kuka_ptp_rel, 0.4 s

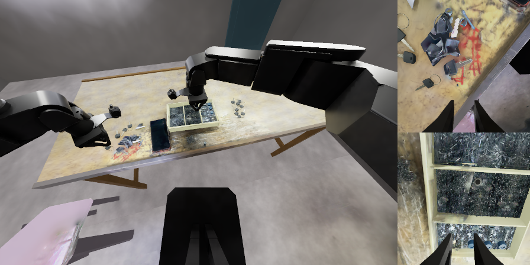R joints -76 8 90 -69 -71 40 81, 570 38 106, 1 1 -100, 97 23 1, 22. L joints 19 -75 -33 118 70 -12 -85, 393 359 119, 0 0 -100, -74 -68 0, 20. Torso joints 20. Base. Camera 220 27 478, 51 0 -86, 0 -100 0

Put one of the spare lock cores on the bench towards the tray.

R: GRIP(23.2)
L: GRIP(21.3)
SET_base({forward 13.8, left -14.3, turn_left 0.23})
